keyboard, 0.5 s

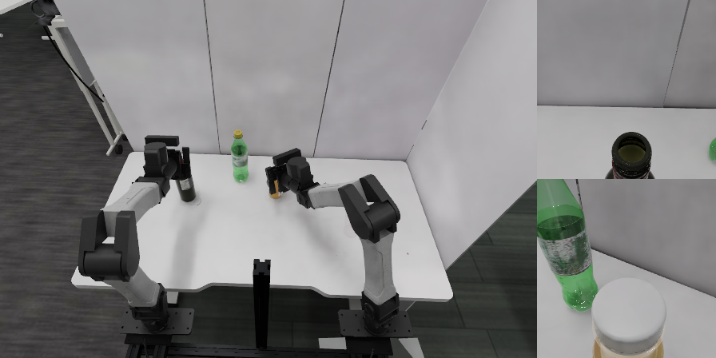R 48 871 764, -44 39 80, 87 0 49, 74. L -295 781 738, 1 40 92, 100 0 -1, 74. Camera 968, 1 75 66, 100 -2 0

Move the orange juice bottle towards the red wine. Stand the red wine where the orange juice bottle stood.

R> a3 f4 w6 L> f5 w7
